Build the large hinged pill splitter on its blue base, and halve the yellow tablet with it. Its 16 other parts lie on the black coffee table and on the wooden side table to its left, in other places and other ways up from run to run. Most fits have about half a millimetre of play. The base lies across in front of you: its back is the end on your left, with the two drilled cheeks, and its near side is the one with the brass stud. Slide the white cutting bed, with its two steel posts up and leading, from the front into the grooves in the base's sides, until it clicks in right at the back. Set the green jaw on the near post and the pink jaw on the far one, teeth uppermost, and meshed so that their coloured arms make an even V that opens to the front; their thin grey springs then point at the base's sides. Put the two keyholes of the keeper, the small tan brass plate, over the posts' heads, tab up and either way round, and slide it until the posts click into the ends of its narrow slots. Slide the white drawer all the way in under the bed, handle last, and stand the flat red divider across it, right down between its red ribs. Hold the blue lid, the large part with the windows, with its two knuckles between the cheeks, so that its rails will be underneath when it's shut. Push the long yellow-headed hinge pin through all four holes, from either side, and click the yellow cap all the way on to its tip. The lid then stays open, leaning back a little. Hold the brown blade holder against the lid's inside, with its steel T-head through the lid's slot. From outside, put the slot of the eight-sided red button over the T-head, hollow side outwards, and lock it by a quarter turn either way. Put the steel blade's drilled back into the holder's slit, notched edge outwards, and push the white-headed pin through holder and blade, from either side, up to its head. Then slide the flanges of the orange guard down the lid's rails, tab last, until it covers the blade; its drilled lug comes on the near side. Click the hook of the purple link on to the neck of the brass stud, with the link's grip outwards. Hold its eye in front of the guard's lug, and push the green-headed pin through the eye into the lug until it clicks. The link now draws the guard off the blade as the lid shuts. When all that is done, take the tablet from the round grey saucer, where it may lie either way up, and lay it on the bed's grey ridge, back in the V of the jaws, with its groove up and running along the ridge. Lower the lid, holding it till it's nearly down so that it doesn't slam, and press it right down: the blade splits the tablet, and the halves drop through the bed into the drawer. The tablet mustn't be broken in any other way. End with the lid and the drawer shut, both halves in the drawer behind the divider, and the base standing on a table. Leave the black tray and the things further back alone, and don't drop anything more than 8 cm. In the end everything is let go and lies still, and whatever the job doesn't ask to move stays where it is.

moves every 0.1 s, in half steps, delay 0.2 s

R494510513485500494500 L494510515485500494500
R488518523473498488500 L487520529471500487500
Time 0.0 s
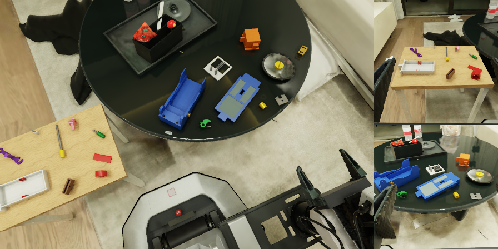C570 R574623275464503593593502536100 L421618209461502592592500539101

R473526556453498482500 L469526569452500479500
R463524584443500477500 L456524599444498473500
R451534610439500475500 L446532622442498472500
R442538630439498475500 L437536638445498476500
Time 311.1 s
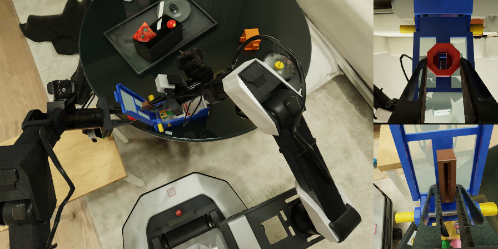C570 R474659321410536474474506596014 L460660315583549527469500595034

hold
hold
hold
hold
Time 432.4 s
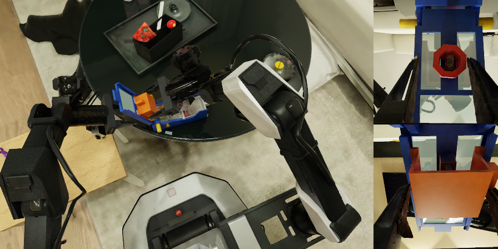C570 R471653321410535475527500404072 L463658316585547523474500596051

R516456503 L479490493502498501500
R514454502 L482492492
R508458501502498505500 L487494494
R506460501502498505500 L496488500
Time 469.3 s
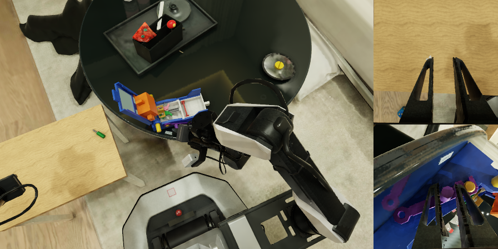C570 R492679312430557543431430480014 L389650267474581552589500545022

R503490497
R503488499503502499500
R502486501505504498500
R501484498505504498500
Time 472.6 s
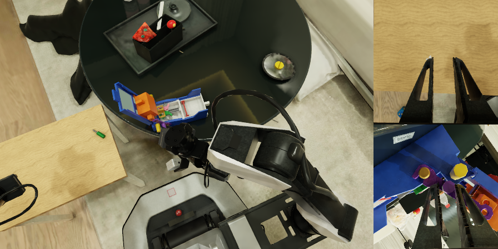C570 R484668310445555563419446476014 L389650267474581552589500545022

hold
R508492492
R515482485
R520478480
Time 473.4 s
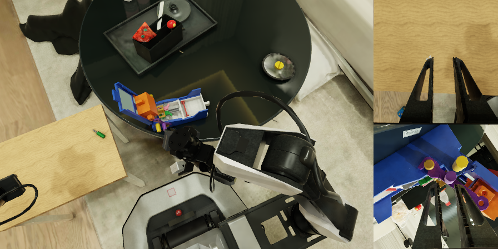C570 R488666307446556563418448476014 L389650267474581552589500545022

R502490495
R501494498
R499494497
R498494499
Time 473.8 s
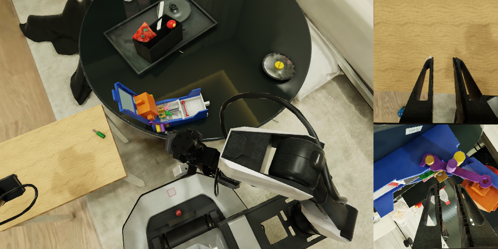C570 R490664305446556563418448476014 L389650267474581552589500545022

R498494499
hold
hold
hold
hold
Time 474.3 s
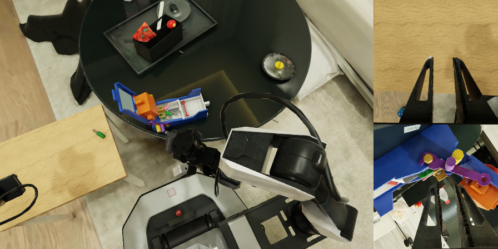C570 R489664305446556563418448476014 L389650267474581552589500545022

hold
R492482503488502512540 L525514518503494503509
R484464506478502521540 L549528533506488507509
R471436511461506533540 L590552558510482513505
R465420515449510541540 L610572568510474517500
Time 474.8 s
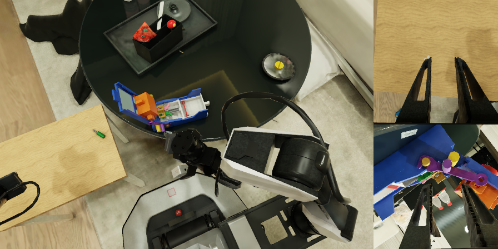C570 R489663304444557559420443480038 L390650269469579553587500550028

R465414520446510542540 L629580579510478517500
R468418518445510541524 L628578581511478520500
R472430518443510536508 L624570586513476521500
R474436519440508532500 L626574582513474519500
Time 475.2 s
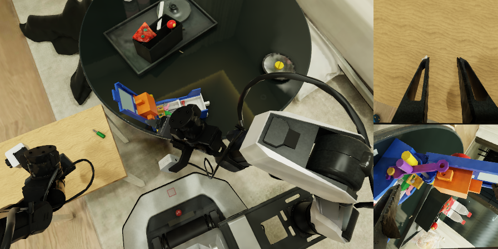C570 R482650305431560540439422512096 L409661282448568551573505569030

R476450524438508527500 L619574581511476520500
R487472520466506513500 L576550551503490512500
R495492515494504504500 L531524523
R500506504
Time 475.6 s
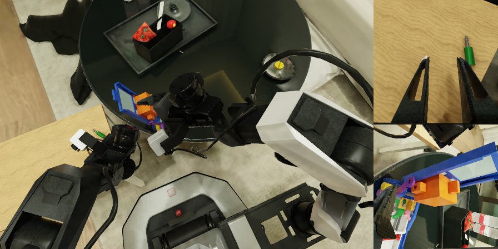C570 R477639307420556519458423549100 L431674296430556545557506582030

R499506502 L497496503
R502504501
R502504501
hold
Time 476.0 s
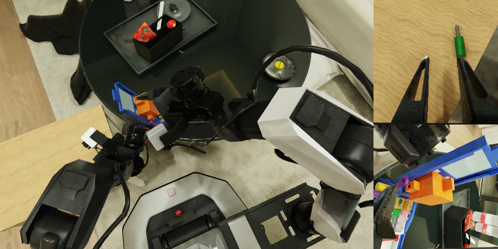C570 R477638308419556519459424550100 L432676298430556544557508582030

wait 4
L500502504502498501500
L499506508
L500512511502496501500
L498518510
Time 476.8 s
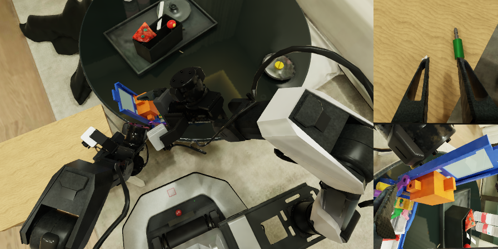C570 R477639308420556519459424550100 L432675299429555545557506582030

L499520508498498504500
L497516507
L499516508499496502500
L498516510
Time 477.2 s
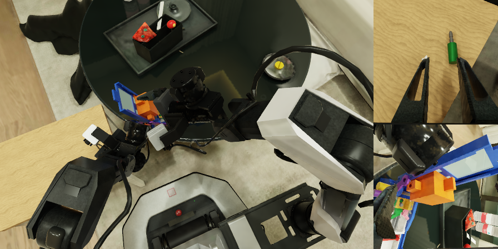C570 R477639308420556519459424550100 L432676301428553544555505583030

L500518511499498502500
L499518508499498502500
L499518508499496502500
L497518507
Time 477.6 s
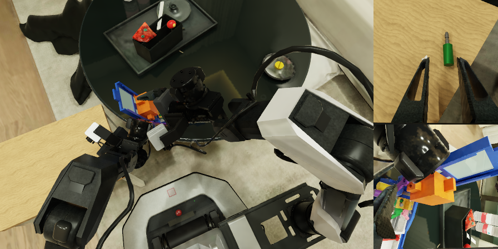C570 R477639308420556519459424550100 L432678303426552544554505584030

L498518510499496502500
L496518509
L496518509501498503500
L490518507
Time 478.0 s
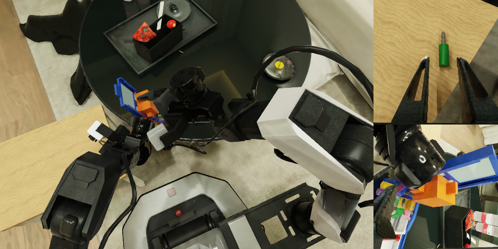C570 R477639308420556519459424550100 L433679305425551542552505586030

L487518505
L483518503496500500500
L480516506
L479514508500498500500
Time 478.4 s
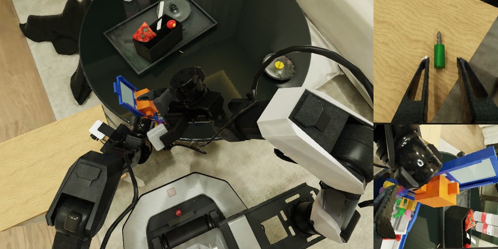C570 R477639308420556519459424550100 L432681306424550543552505586030

L479514508
L482518505
L484520502
L485524500
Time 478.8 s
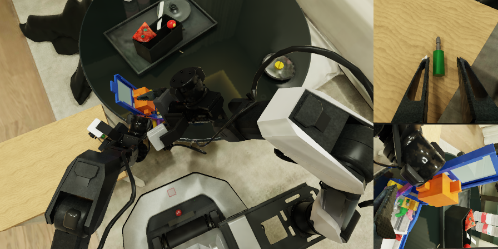C570 R477639308420556519459424550100 L430682308424549543552505585030

L486528498
L487526494
L490522493
L491520491494498499500
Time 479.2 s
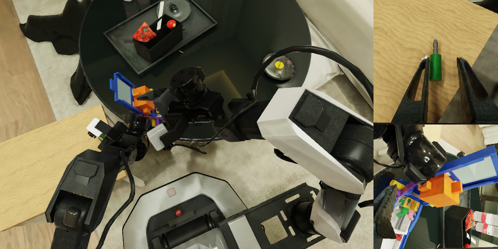C570 R477639308420556519459424550100 L429683309424549544551503586030

L491522491494498499500
L491522491494498499500
L491520491
L493518490
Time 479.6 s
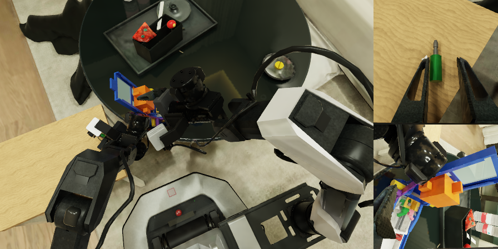C570 R477639308420556519459424550100 L429683310425549543551503586030

L495516491
L500510496
L500500500500500500500
hold
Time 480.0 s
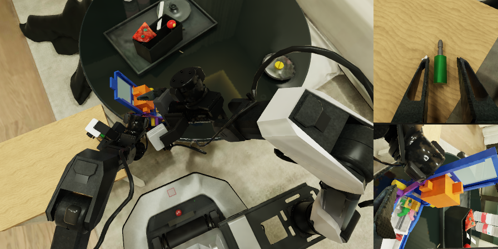C570 R477639308420556519459424550100 L428684309424549542550504587030

hold
hold
L500500500500500500470
L500500500500500500470
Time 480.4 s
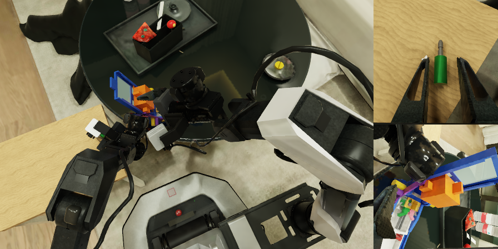C570 R477639308420556519459424550100 L428684309424549542550504587030

L503500499498500499484
L503500499498502499488
L502500501500502500488
L502500501501500498488
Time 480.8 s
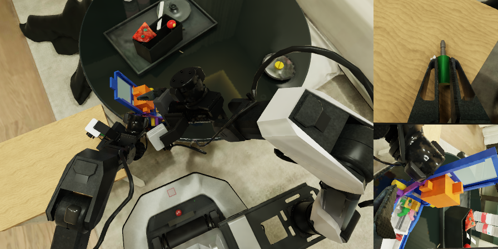C570 R477639308420556519459424550100 L427684309423549541550504587013

hold
hold
hold
hold
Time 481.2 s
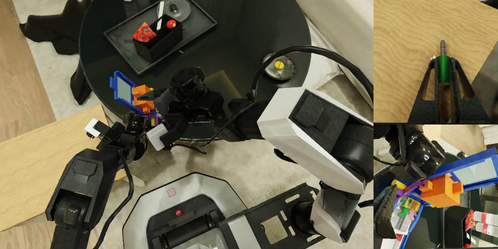C570 R477639308420556519459424550100 L427684309423549542550504587013

R492504514483504503500
R484508526467510505500
R479510548447516507500
R478506560432520511500
R483504569427524511500 L507494490
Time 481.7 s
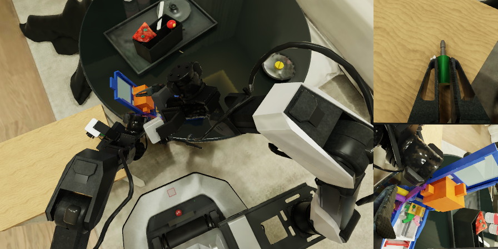C570 R474639310419557513464433565100 L427684309424549542550504587013

R489504569426524509500 L512488479500502500490
R493504565429522508500 L512476464
R495504561431520507500 L514462458503504499490
R486512537460512502500 L529440460508512488490
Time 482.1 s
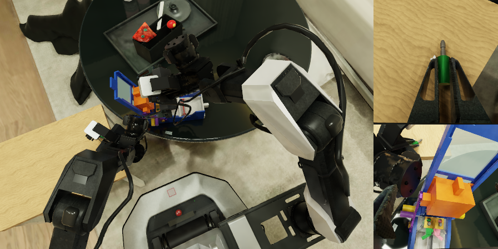C570 R471639321415553497481475595100 L428684306424550541550505587013

R477518518488504501500 L541424461514520478490
R481512498 L563406471524532467490
R489504495 L579408476527542459490
R496498498 L585418490529546458490
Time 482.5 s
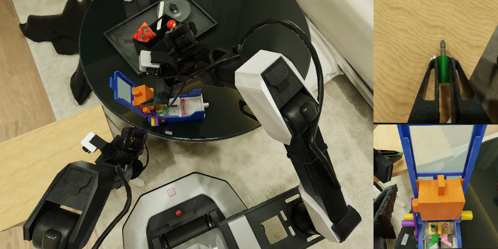C570 R469641328413549491489499599100 L435678297437559550560496580013

R497496501 L591426503532548462490
R498496499 L595436522536552468490
R498496499 L596444534537554471490
L587452552539548476490
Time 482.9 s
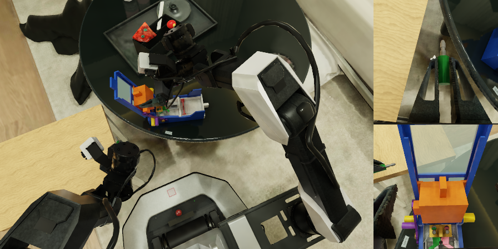C570 R469642328413549491489500599100 L453666296478561576578463551013

L577460563541544481490
L543484552526524490490
L506500540512504497490
L495494526506498501490
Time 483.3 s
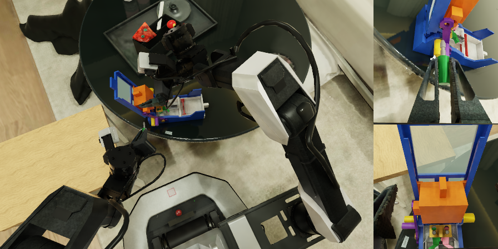C570 R469642328413549491489500599100 L472660304518543589581443511013

L495484515506496501490
L498478510507496499490
L499478508507498499490
L499478508506498501490
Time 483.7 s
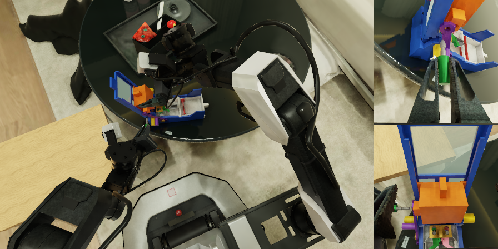C570 R468642328413549491489500599100 L472663307520542589581442509013

L497480507506496501490
L498484505506498501490
L501490503
L499494502
hold
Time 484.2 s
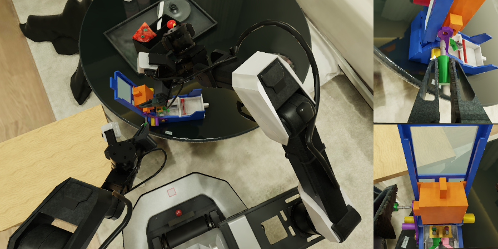C570 R468642328413549491489499599100 L472661308519540590581442508013

hold
R487506499
R477512497499500497500
R474518495
R485518495
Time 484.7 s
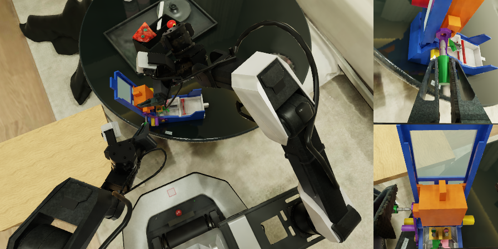C570 R467641328413549491489499599100 L472661308519539590581442508013

R490516498
R490512498
R488512497
R488514497
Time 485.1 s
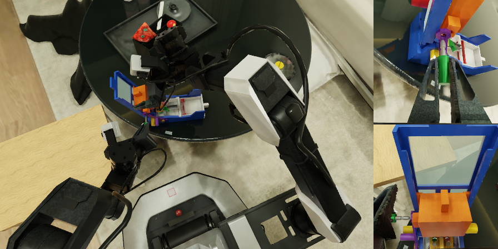C570 R463643327414549491489500599100 L472661308519539590581442508013

R487514499
R487512499
R492510499
R498506499
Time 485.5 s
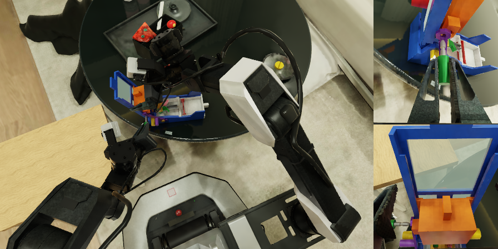C570 R461645326414549490489500599100 L472661308519539590581442508013

R500504500
hold
R502504501
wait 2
R500502500501500498471
R500502500501500498471
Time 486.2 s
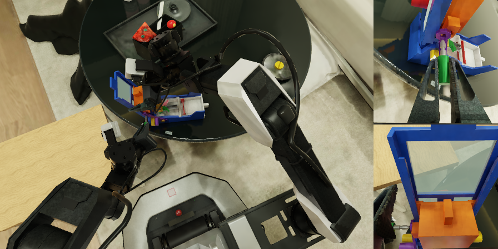C570 R460645326414550490489500599100 L472661308519539590581442508013

R500502500498500499483
R500500500498500499488
R500500500500500500488
R500500500500500500488
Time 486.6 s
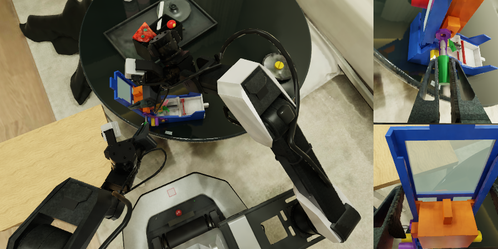C570 R460646326414550491489500599084 L472661308519539590581442508013

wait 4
L497492497499498497490
L492484494500496496490
L493486497
L495498498
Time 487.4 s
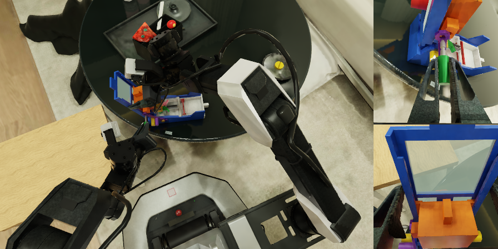C570 R460646326414550491489500599084 L472660308519538590581442508013

L499504497
L499504497
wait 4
L501506498499502502490
L502508495497502503490
L502508496
L503506499
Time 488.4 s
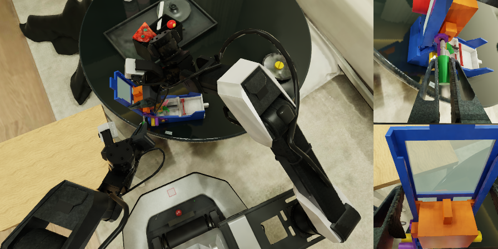C570 R460646326414550491489500599084 L471659308518538591580441509013

hold
hold
L505502502
L509504509501502503490
L510502511
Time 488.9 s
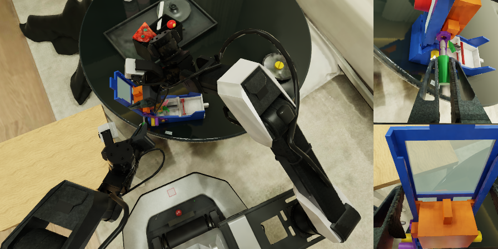C570 R460646326414550491489500599084 L471659307518540590581442510013

L509504509
L508508506
L508500506
L508494506
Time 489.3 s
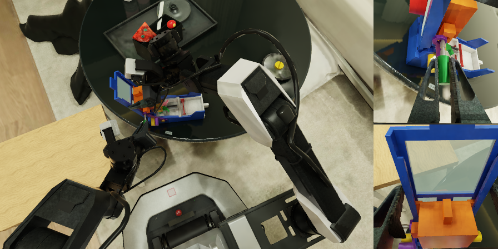C570 R460646326414550491489500599084 L472659309518539590581442509013

L508490506
L508490508
L507492510
L504492511
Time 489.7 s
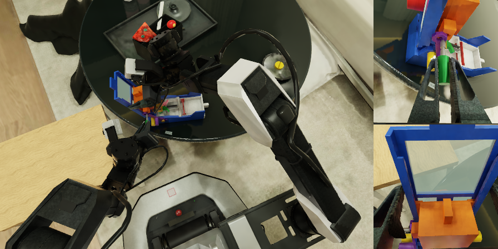C570 R460646326414550491489500599084 L473660309518541590582443510013

L500500500500500500490
L500500500
hold
hold
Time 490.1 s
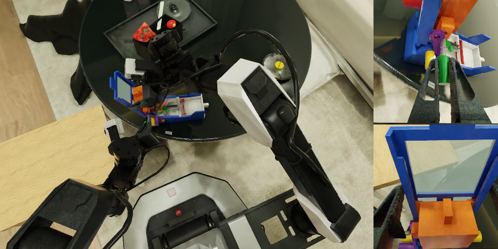C570 R460646326414550491489500599084 L474660309518542589582443510013

L494496499
L488492497
L484490497503498499490
L488490497
L492492494503500499490
L491492491
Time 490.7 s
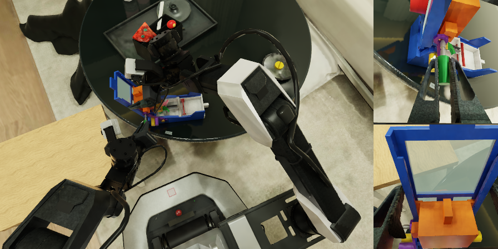C570 R460646326414550491489500599084 L471659309517540590581443510013

L489490491503500499490
L493492495
L498496499
hold
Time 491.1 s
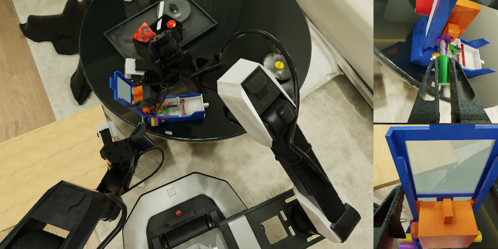C570 R460646326414550491489500599084 L470658308517539590581442510013

hold
L504502500500502496490
L508508501501502492490
L506510501501502492490
L503514497
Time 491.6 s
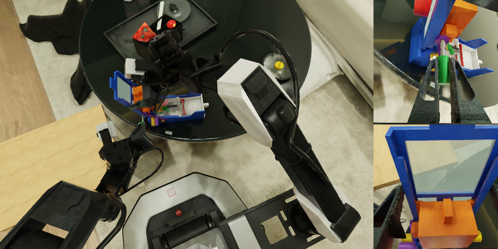C570 R460646326414550491489500599084 L470657308518538591580441508013

L499510497
L500506500
hold
L500504500
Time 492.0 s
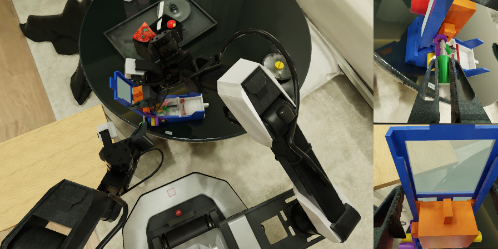C570 R460646326414550491489500599084 L471658308520537591579439507013

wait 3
L500504500
L501506498499500497490
L501504498
hold
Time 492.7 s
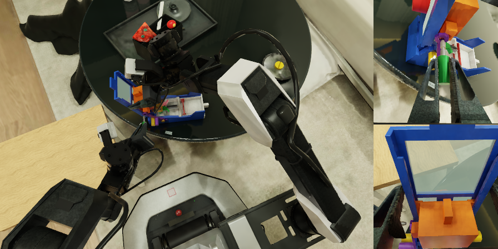C570 R460646326414550491489500599084 L471659308520537591578438508013

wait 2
L505498504500500504490
L509498509500500511490
L510496507500500509490
L510498507500500504490
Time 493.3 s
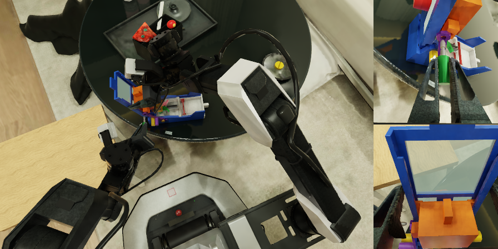C570 R460646326414550491489500599084 L471660308520538590579439508013

L507506505
L508498508
L508494506
L509490504
